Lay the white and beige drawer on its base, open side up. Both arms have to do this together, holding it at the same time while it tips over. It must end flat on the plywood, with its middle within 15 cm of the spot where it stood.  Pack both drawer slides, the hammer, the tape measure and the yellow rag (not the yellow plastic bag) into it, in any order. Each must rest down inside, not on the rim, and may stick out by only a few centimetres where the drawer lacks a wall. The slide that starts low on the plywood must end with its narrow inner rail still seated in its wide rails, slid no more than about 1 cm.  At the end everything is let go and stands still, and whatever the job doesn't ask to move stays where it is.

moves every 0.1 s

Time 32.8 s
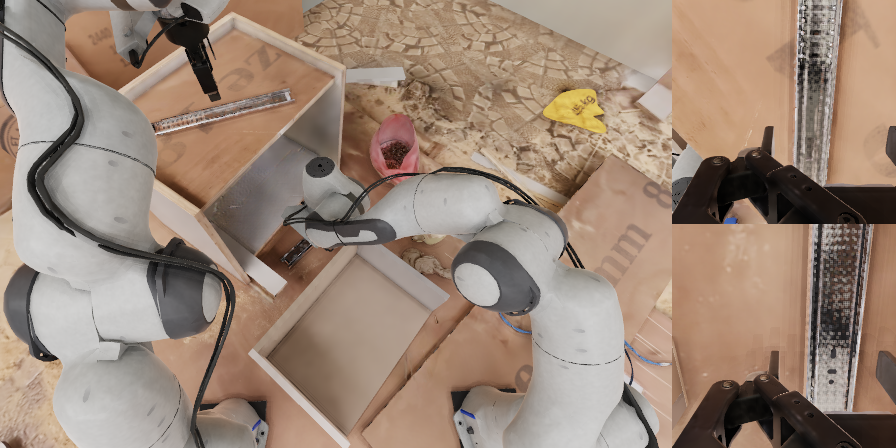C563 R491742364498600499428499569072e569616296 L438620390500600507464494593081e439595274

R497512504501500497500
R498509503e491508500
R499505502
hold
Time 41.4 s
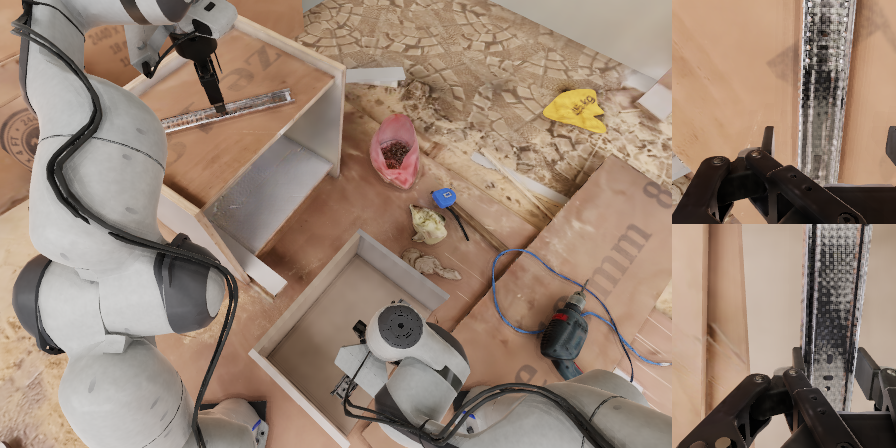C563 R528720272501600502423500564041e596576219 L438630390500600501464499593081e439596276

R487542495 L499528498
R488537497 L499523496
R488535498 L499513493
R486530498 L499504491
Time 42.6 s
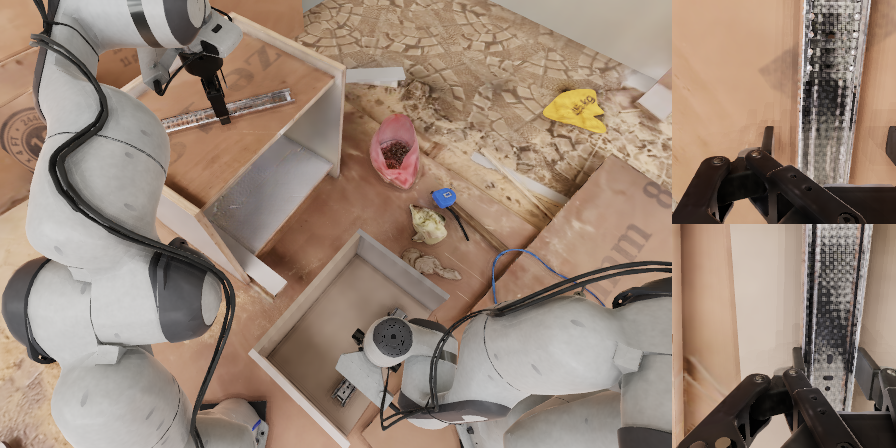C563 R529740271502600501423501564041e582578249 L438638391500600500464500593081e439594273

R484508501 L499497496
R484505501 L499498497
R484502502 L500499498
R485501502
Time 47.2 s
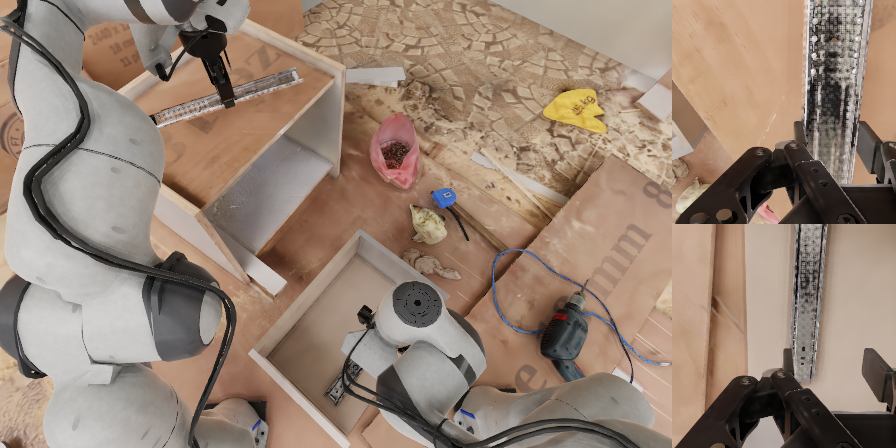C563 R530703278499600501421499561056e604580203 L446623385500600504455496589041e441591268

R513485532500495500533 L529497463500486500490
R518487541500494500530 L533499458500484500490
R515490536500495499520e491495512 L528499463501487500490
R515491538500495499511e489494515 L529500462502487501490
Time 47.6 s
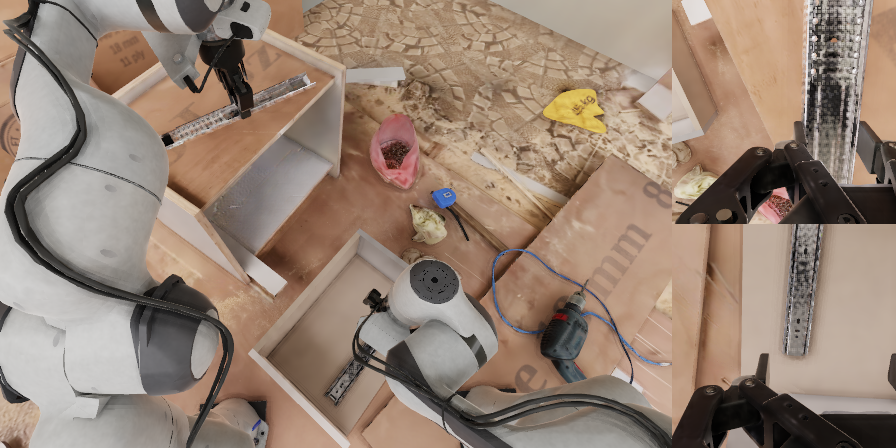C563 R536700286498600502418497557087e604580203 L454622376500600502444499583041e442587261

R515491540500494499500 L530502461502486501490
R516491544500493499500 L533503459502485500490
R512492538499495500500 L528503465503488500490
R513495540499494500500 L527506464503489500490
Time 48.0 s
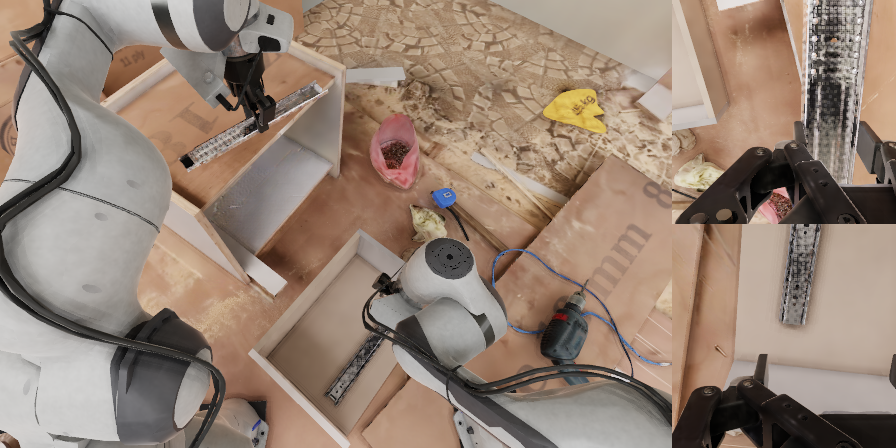C563 R542698296498600503415497553088e602579205 L463623368499600500435499576041e443584253

R513498542499493500500 L526510462503490501490
R516499547499492499500 L528513459503490501490
R512500542499494500500 L524511465503491501490
R512502544499493500500 L524513464504492500490
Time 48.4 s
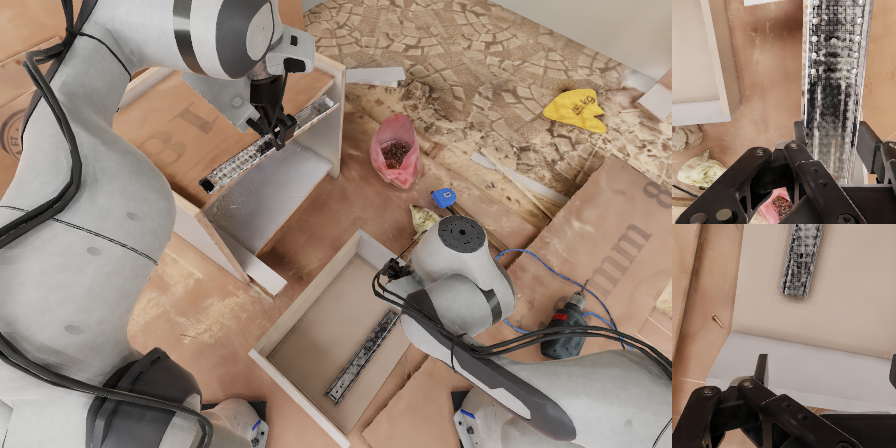C563 R547697305498600503412497547088e600578210 L471626359499600499429500571041e443581246

R513504546500492500500 L524516463504493500490
R516505551500491499500 L526519460504493500490
R514506545500493499500 L521516465504494500490
R515507546500493499500 L522517464504494500490
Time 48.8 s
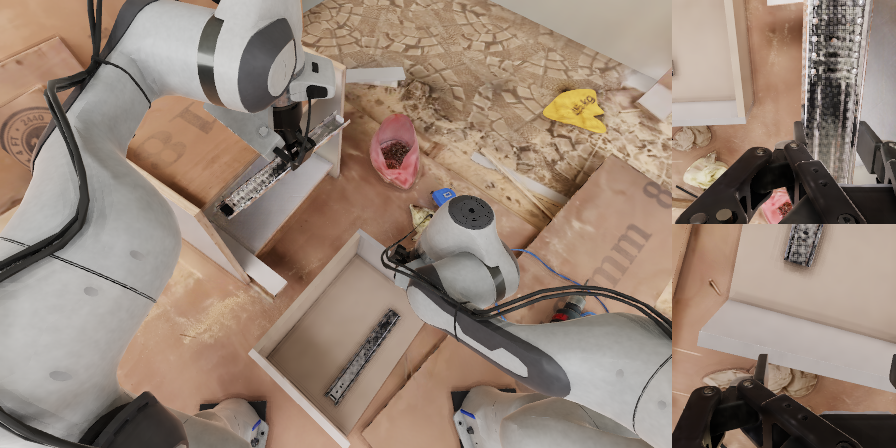C563 R553698314498600502409497540088e599576217 L479631350498600499426500567041e442580238

R516509548500492500500 L522519464504494500490
R518509551500490500500 L524522462504494499490
R515509545500492499500 L521519467504495499490
R517511547500492499500 L521520466504496499490
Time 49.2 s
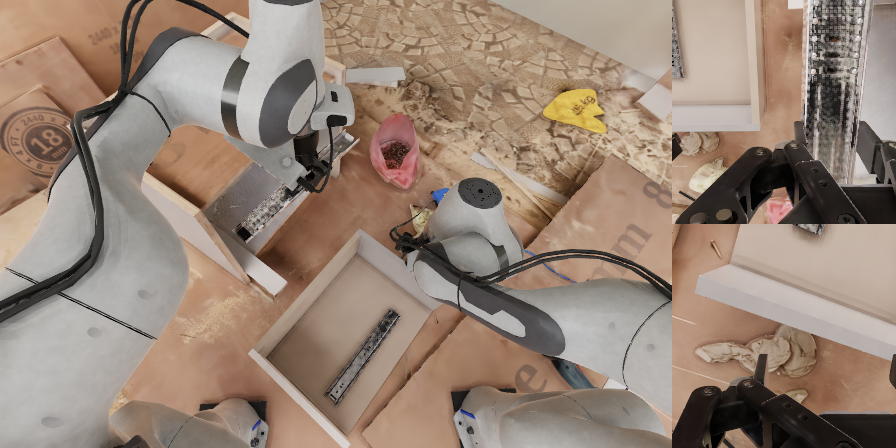C563 R558699324497600502406496533088e598575226 L485637342497600499424499564041e441579232

R517512549500491499500 L522521465504496498490
R520513552500490499500 L525524462503496498490
R518512546500491499500 L521520466503496497490
R519514548500491498500 L522521466503496497490
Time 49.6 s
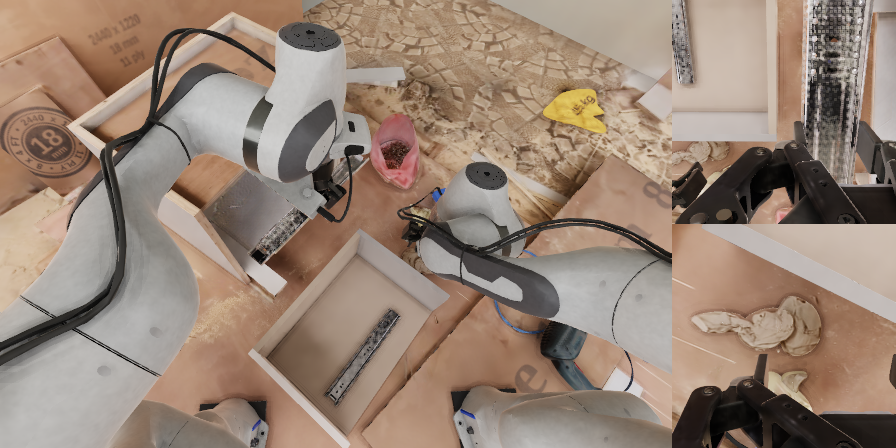C563 R563701333497600501403496524088e597574235 L491644334496600498423498563041e440579227

R520515549501490498500 L522522465504496497490
R522516553501489498500 L525525462504496497490
R519515546501491498500 L521521467504497497490
R521516548500491498500 L521522466503497497490
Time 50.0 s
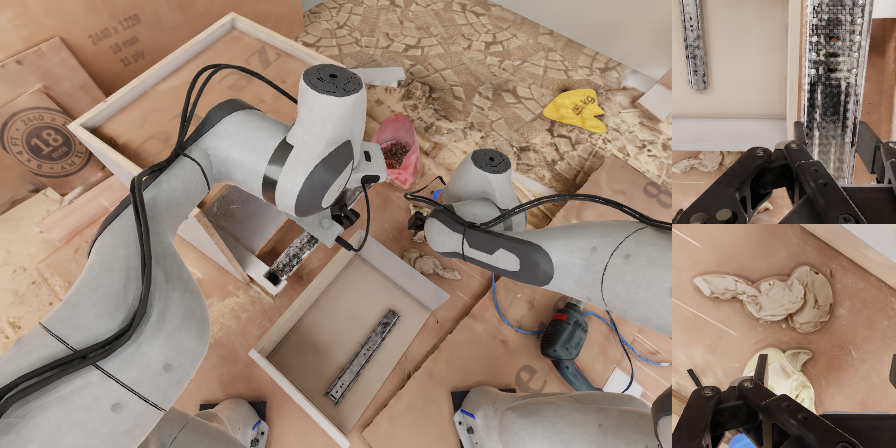C563 R568703342497600501401496515088e597575244 L497651326496600499422498563041e440579222

R522517549500490498500 L521523466503497497490
R524518553501489498500 L523526464503497496490
R522517547501491498500 L520521469503497497490
R523519548501491497500 L519522468504498497490
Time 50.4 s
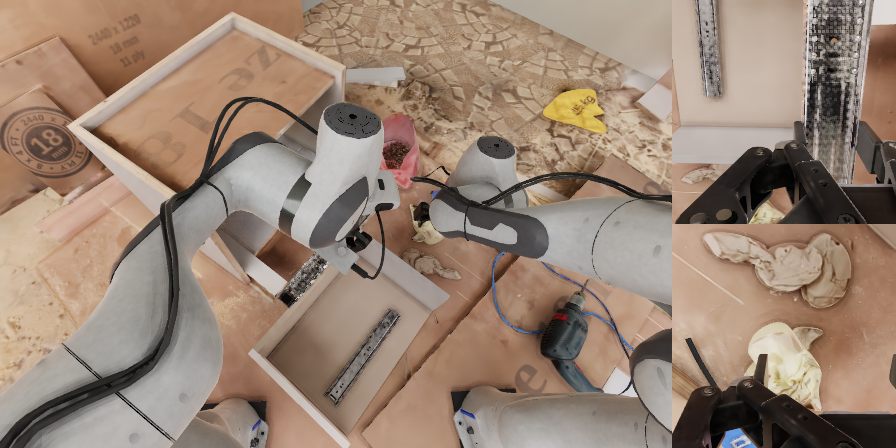C563 R574706352496600501400496506088e598577254 L503659318496600498422498563041e439579219

R524520549501490497500 L520523468504498497490
R526520552501489497500 L522526465504498496490
R523518546501491497500 L518522470503497496490
R524519547501491497500 L518523469503497497490
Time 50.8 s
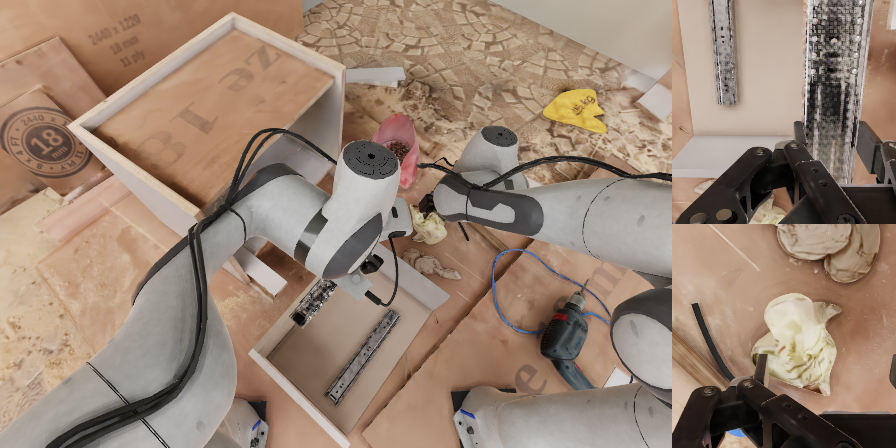C563 R579709362496600501400496496088e599580262 L509666310497600498422498563041e439579216

R525520548500490497500 L518524469503497497490
R527521552500489497500 L521527466503498497490
R525520545500491496500 L517522471503498497490
R527521545500490496500 L517522470503498497490
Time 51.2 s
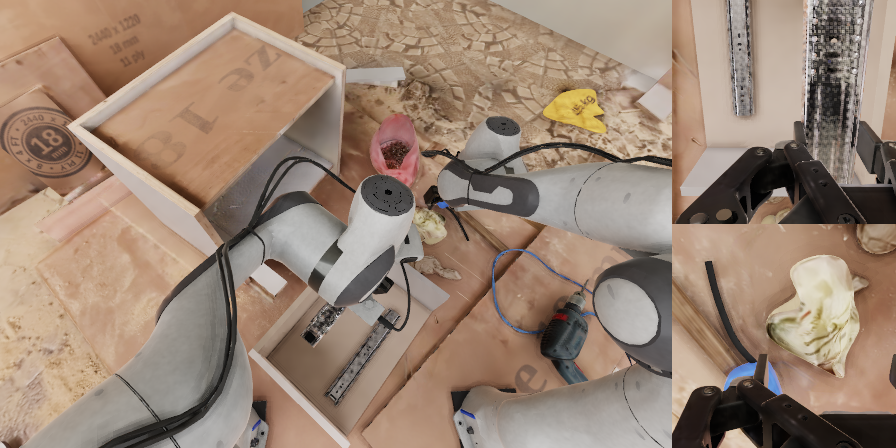C563 R585712372496600501401496487088e600584271 L515674301496600498423498564041e439579215

R527521545499489496500 L518523470503498496490
R529521548499489496500 L521526467503498496490
R527519543499491496500 L517522472503497497490
R528520544499491496500 L517523471503497497490
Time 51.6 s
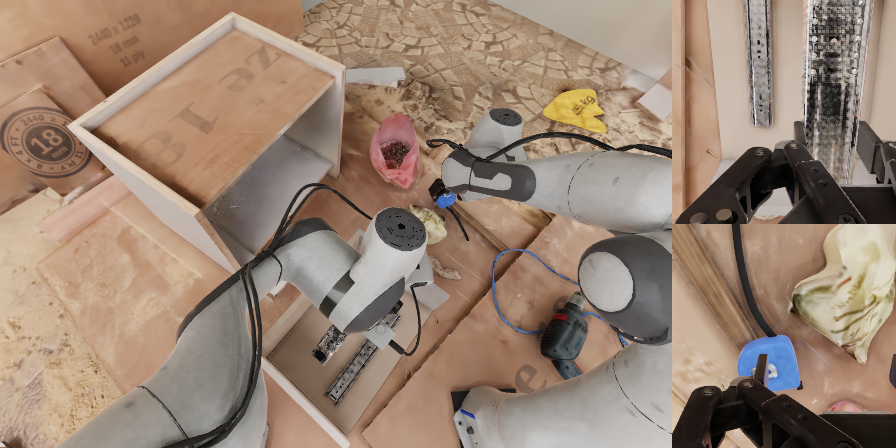C563 R590715381496600501403497477088e602589279 L520682293497600498423499564041e440580214

R529521545499490496500 L519524471503497497490
R531522548499489496500 L522528469503498496490
R527521542499491495500 L519524474502498497490
R521518531499494495500 L519526473502498497490
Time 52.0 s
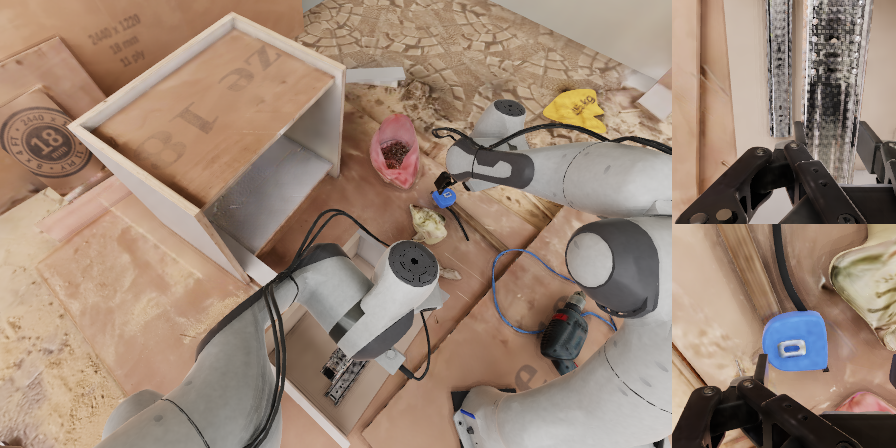C563 R596718391496600501405497468088e604594286 L525689285497600499424498565041e441580214

R514515521499496496500 L521527473502497497490
R510511514499498496500 L523530470502497497490
R509509511499499496500 L520525474501498497490
R509508509499499496500 L520527474501498497490
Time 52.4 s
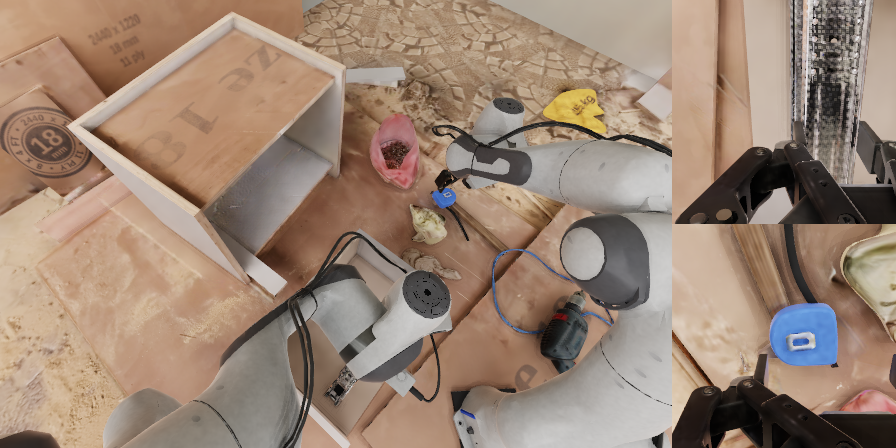C563 R597719393497600501406497467088e605596288 L530697277497600499424498565041e443580216

R509508509499499496500 L520529475501498497490
R508509508500500496500 L522533473501497497490
R506507506 L518528476501497497490
R503505504 L516532480501498497490
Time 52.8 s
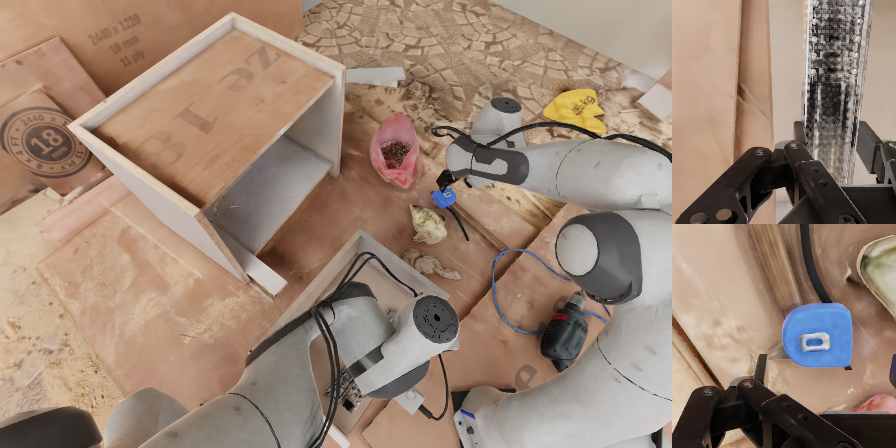C563 R599721395499600500406499465088e605598290 L536705270498600498424499565041e447580221

R500501502 L514536484502498497490
R498498501 L513542485502498498490
R498497499 L510536488502498498490
R500498499 L508539492501498498490
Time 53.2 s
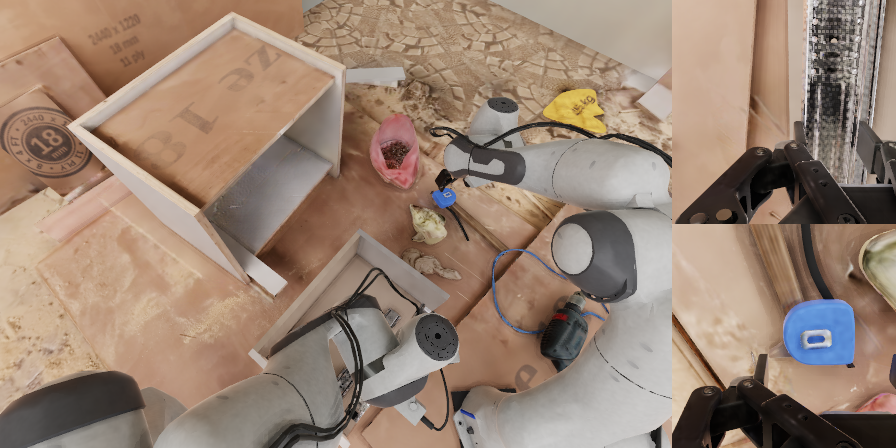C563 R599721396500600500406500466088e604599291 L539716265498600498424500565041e453580228

R501498498 L506541496502498498490
R501498498 L504545498502498498490
R501498498 L503539498501498498490
R500498498 L503536498501498498490
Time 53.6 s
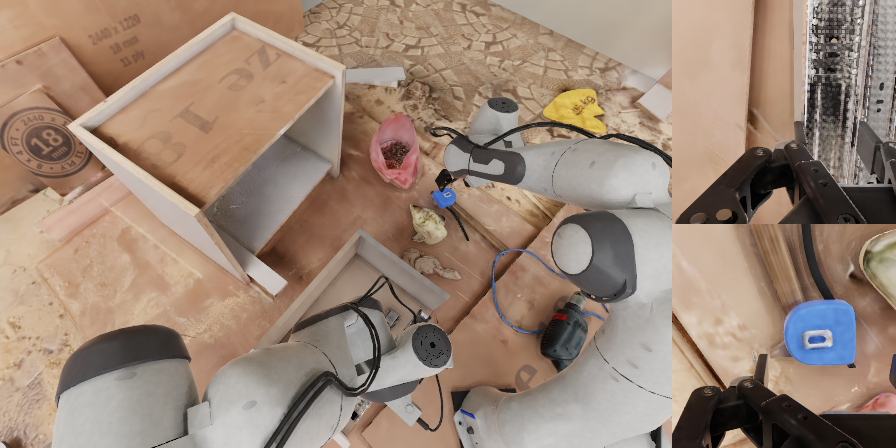C563 R599721396500600500406501466088e604599291 L539728264497600499425499566041e460583238

R500498498 L503530500501497497490
R500498498 L504526501501497497490
R500498498 L504521500501498497490
R500499497 L505517500501498497490
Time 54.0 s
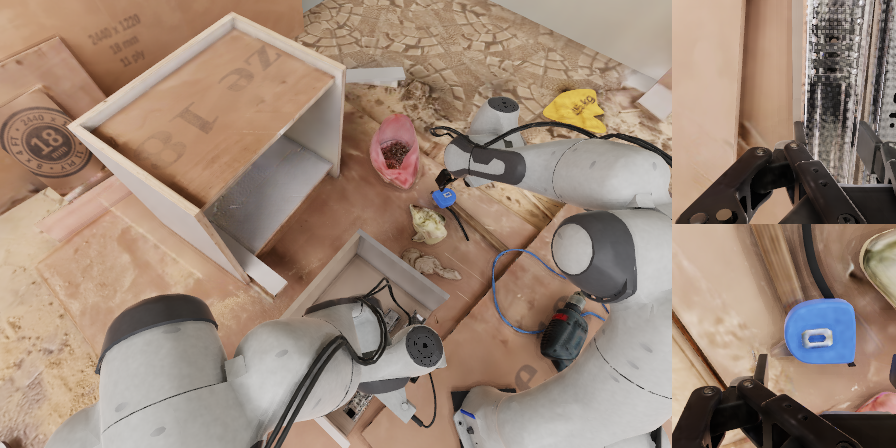C563 R599721396500600501406501466088e604599291 L538736265497600499424499565041e464586246

R500500497 L506513499501498497490
R500501497 L507510498502498497490
R500501497 L507508498502498497490
R500500498 L507507498502498497490
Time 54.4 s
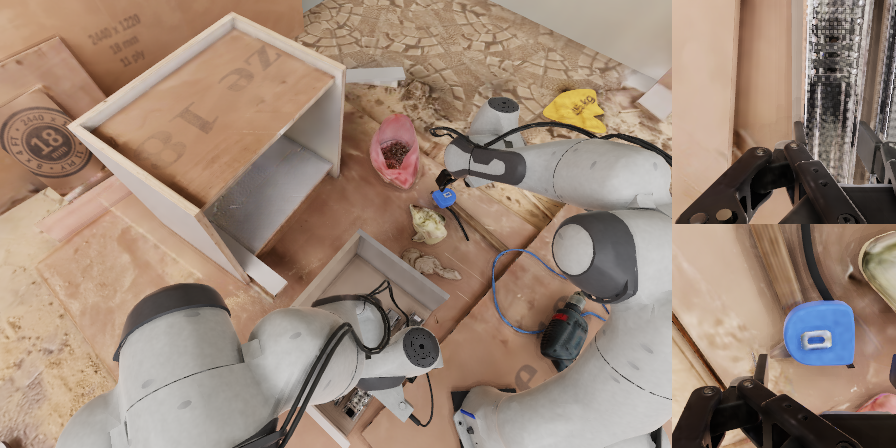C563 R599721395501600500406501466088e604598291 L538740265497600499424499565041e467588249

L507507498501498497490
L507505499501499497490
L507502499501499497490
L507499499501499497490
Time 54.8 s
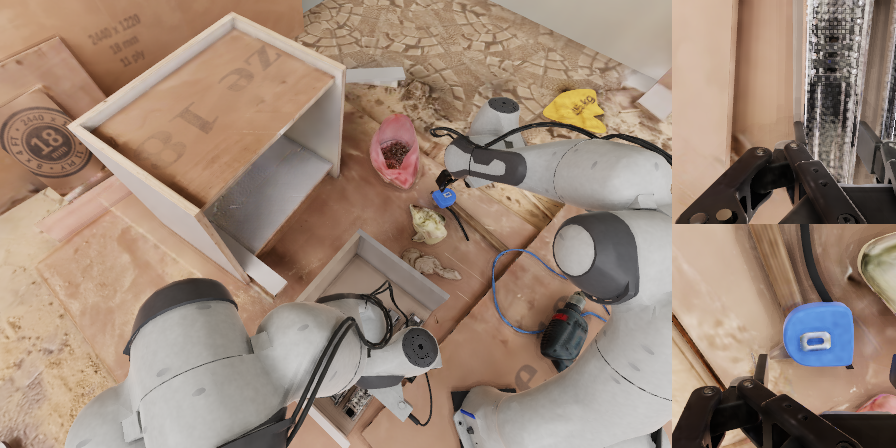C563 R599721395501600500406501466088e604598290 L538743265497600498424499565041e468589251

L507498499502498497490
L506497498502498497490
L506497498502498497490
L504497498
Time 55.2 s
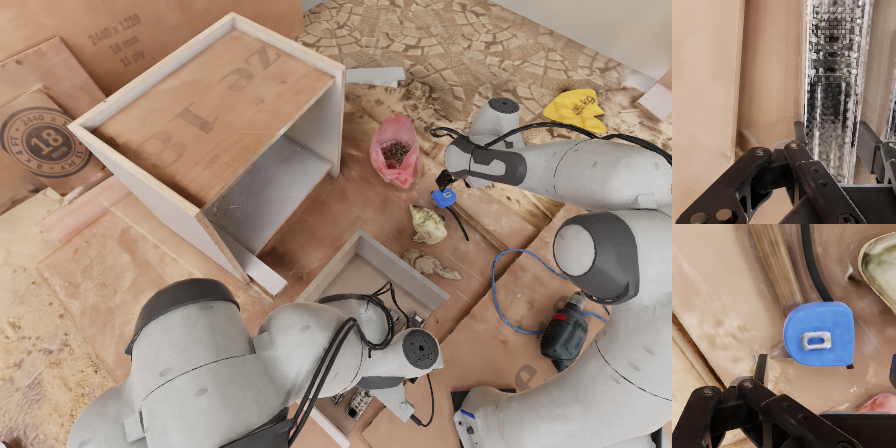C563 R599721395501600501406501466088e604598290 L540742265499600499423500564041e469589251

L501498499
L499498500
L497499500
L497499500
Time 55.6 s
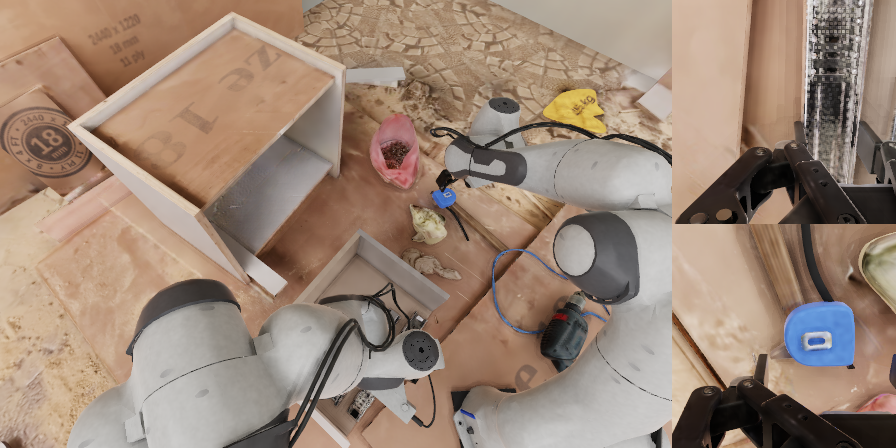C563 R599721395501600501406501467088e604598290 L541742265500600500423500564041e469589250

L497499500
L497498500
L498498500
L498498500
L499497501
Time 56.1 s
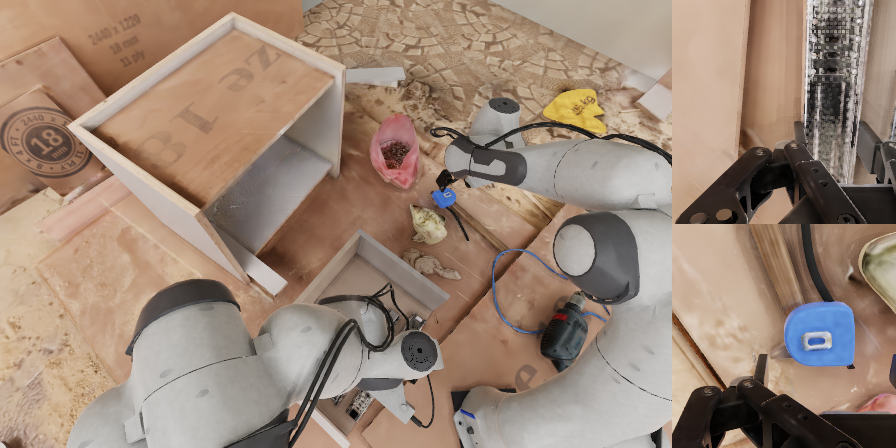C563 R599721395501600501406501467088e604598290 L540742264500600500423500564041e469589250

L499497501
L500498501
hold
hold
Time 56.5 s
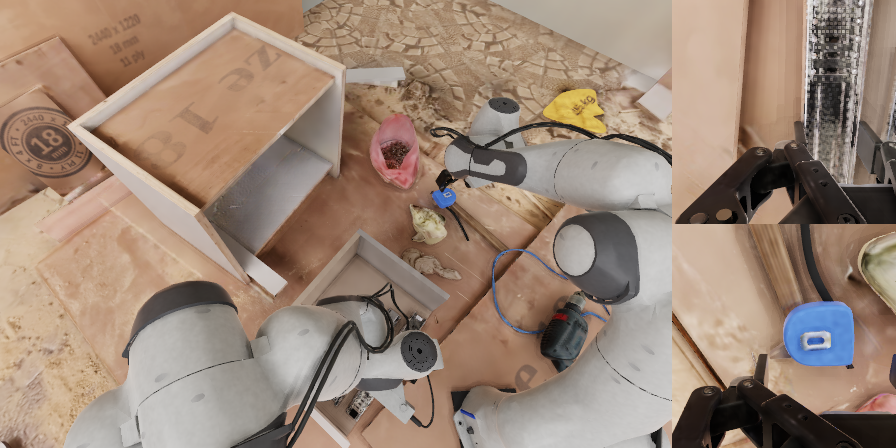C563 R599721395500600501406501466088e604598290 L540742265500600500423500564041e468589250

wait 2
R500515500500499500500
R499526500500498500500
R499533500
R500536501
R501532502
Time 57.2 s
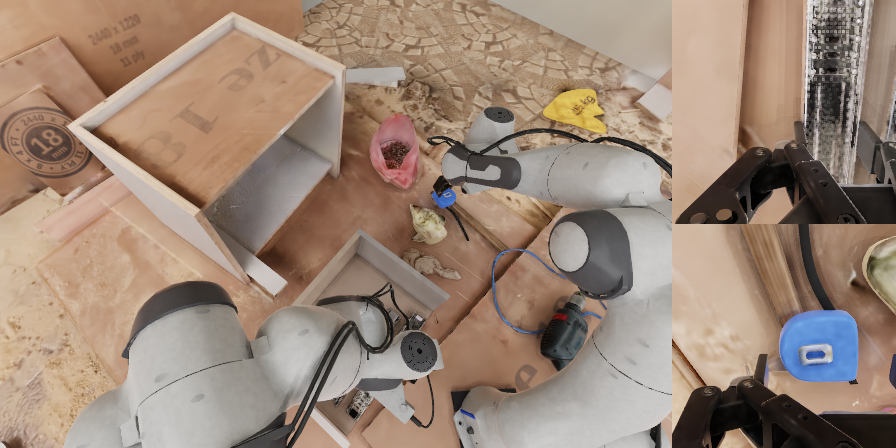C563 R598728394500600501406500466088e605600293 L540742265500600500423500564041e468589250

R501527503
R502521504
R502517504
R502514504
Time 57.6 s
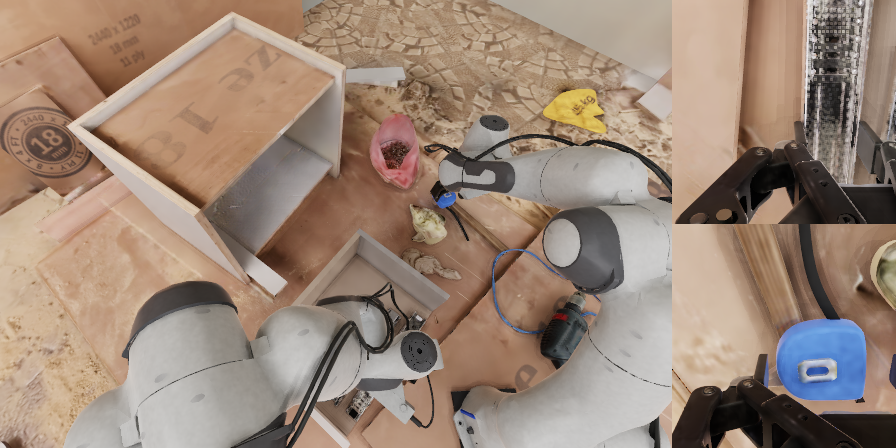C563 R598734394500600500406500466088e605603295 L540742265500600500423500564041e468589250

R502513505
R503513505
R503513505
R503512505
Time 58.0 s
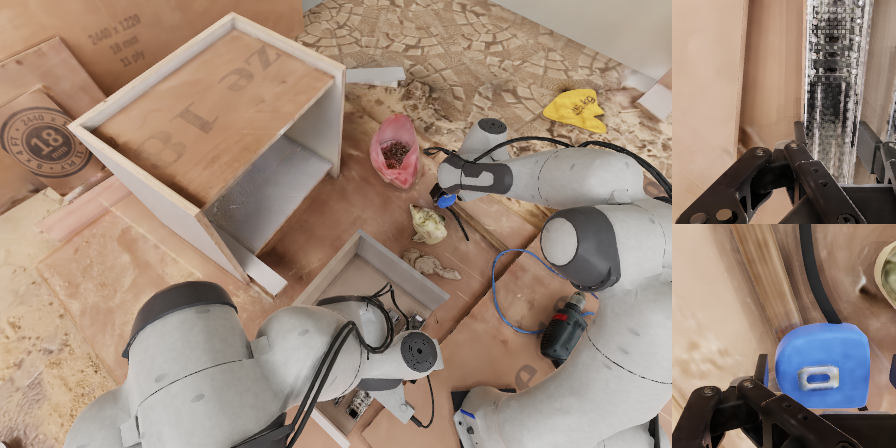C563 R598736394499600500406500465088e605604296 L540742265500600500423500564041e468589250

R503510505
R503507505
R503506506
R503505506
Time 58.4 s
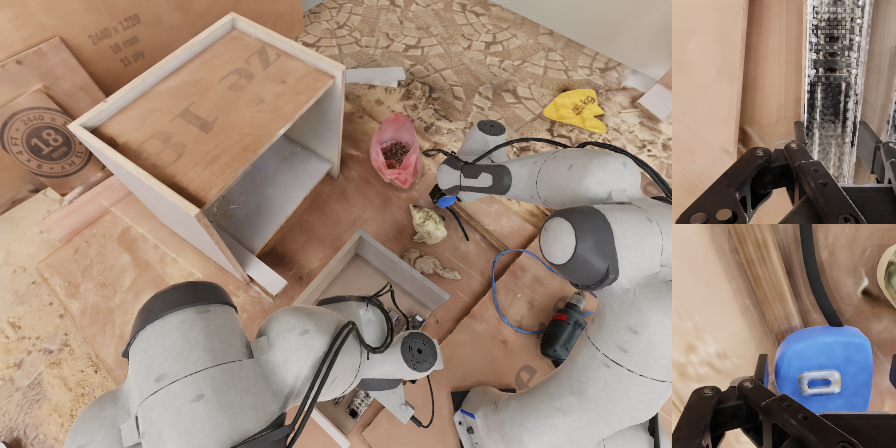C563 R598738393500600500406500465088e605605296 L540742265500600500423500564041e468589250

R503504506
R503503505
R502502504
R502501503
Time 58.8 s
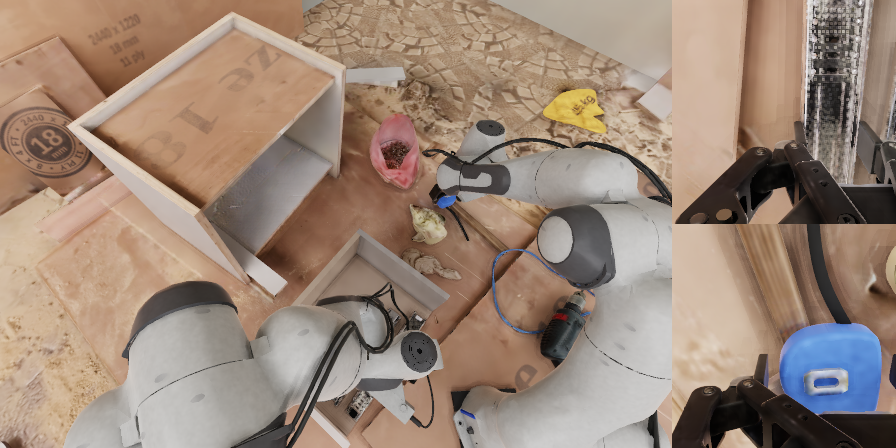C563 R599739395500600501406500465088e605606297 L540742265500600500423500564041e468589250

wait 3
R499499498
R499499498
R499499498
R499499498
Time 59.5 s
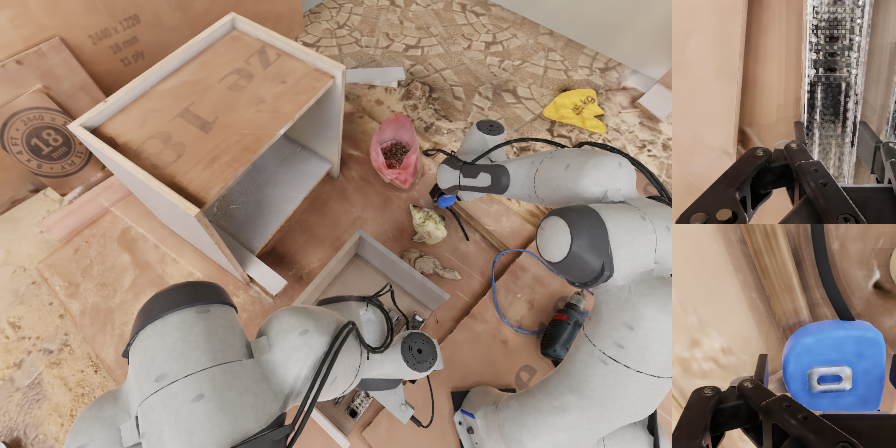C563 R599739395500600501406501465088e605606297 L540742265500600500423500564041e468589250

R500499498
R500499498
R500499498
R500499498
R500499498499500500460 L501500500500500500514
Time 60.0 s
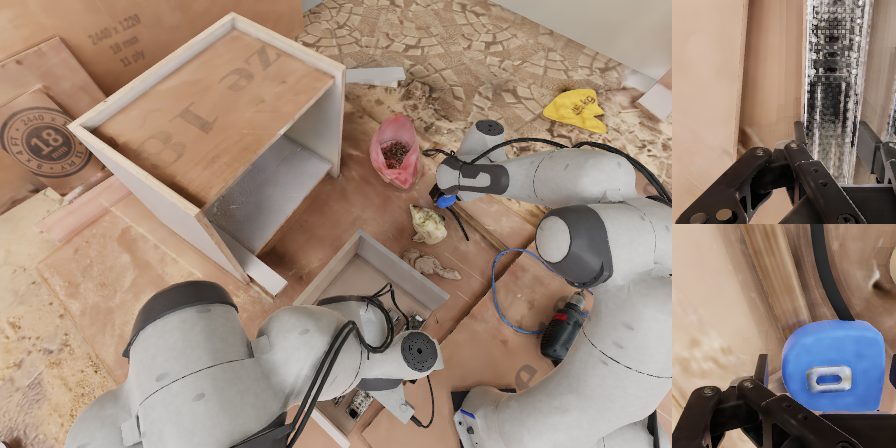C563 R599739395500600501406501465086e605606297 L540742265500600500423500564041e468589250

R500499498499500500460 L500500500500500500512
R500499498499500500460 L500500500500500500512
R500499499500500500460 L499500499500500500506
R500499499500500500460 L498501499
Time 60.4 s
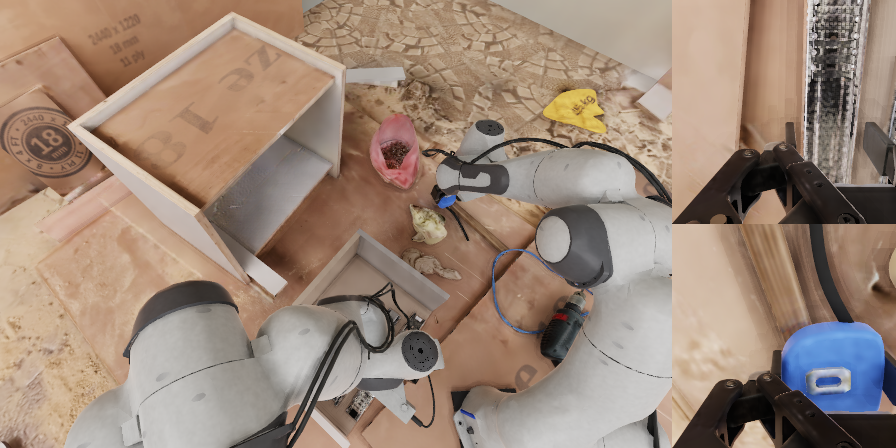C563 R599739395500600500406501465069e605606297 L540742265500600500423500564053e468589250

R500499499500499500460 L498501499
R500499499500499500460 L498501499
L498501499
L498501499
L498501499
L498501499
R499475498 L498477499
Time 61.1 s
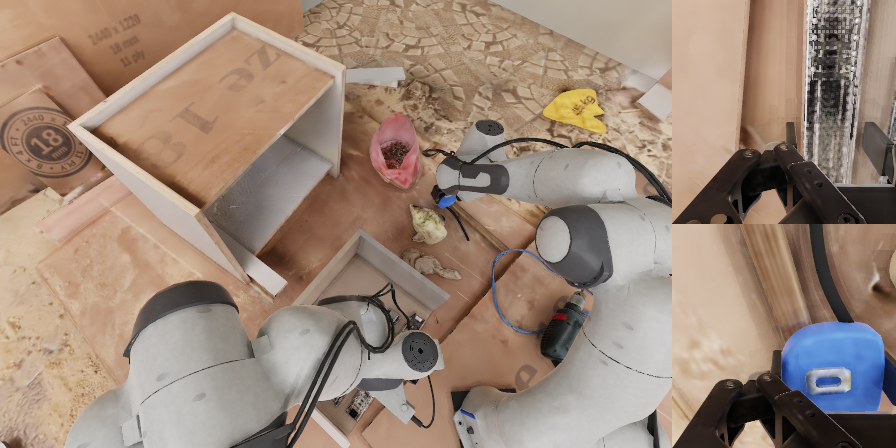C563 R599739395501600500407501464069e605606297 L540742264500600500423500564053e467588249

R498452497 L499453500
R484440486500498501490 L498430502
R470436473500496501490 L496414508503502500500
R460449463500495501490 L492417511505502500500
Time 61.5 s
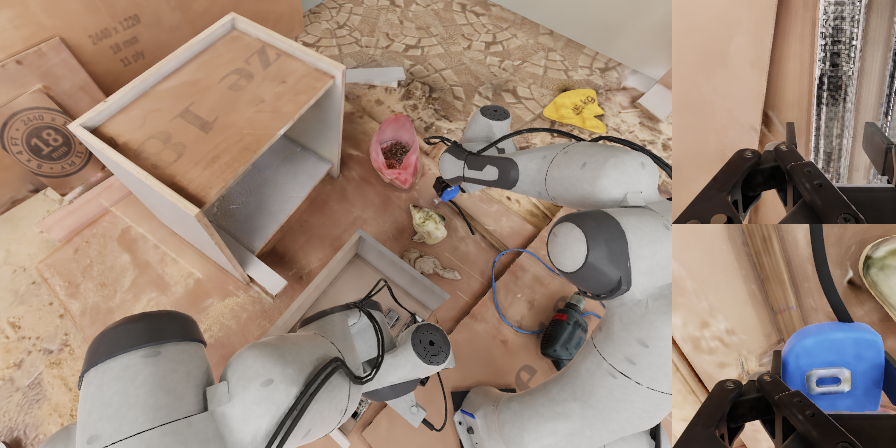C563 R595724393501600500408501461069e603599291 L542726262500600496422503562053e460583238

R458464456500495501490 L489425510505502500500
R460476455500496501490 L488435509505502500500
R472486465 L489454508504502500500
R474487467501500502490 L483461509503502500500
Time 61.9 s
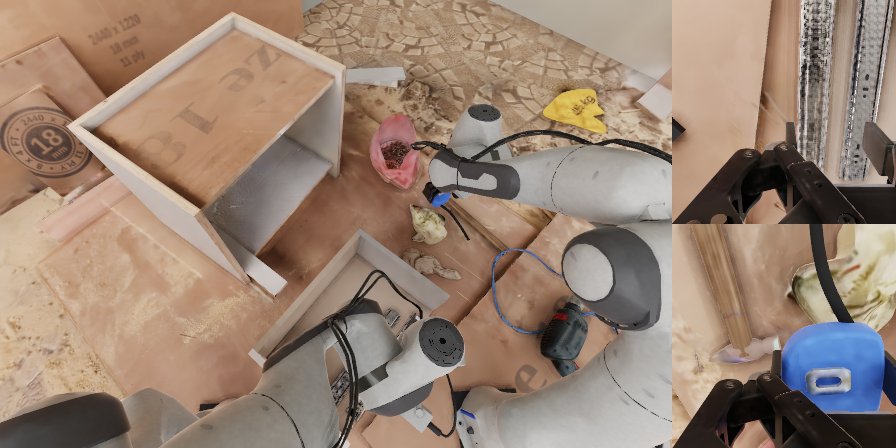C563 R584717383502600499411501455069e600591282 L539709264500600499423501563053e449580221

R473486469501499502490 L475464510
R468483467502499502490 L468463511
R472485473 L471470511
R470483472502500502490 L465474510
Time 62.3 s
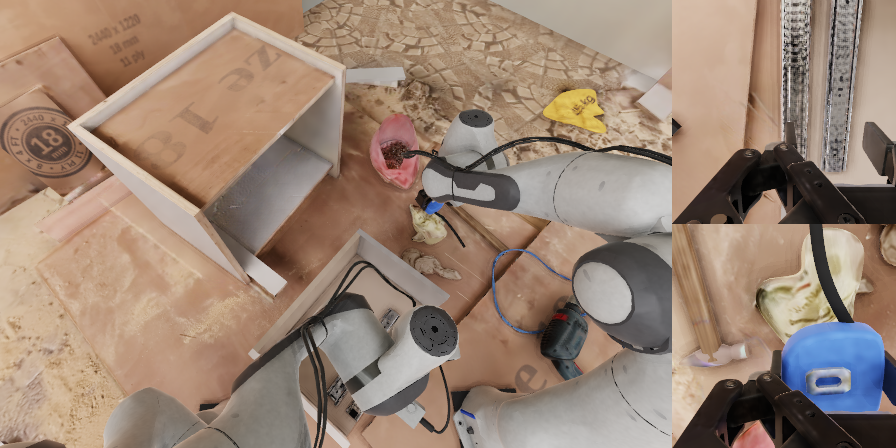C563 R577714375502600498413501451069e598587276 L533701266499600498423501564053e443580213

R469482471502499502490 L459478510502502499500
R466481468502499502490 L452480511
R471484473502500502490 L459484510
R470484471502500503490 L458483510503501499500
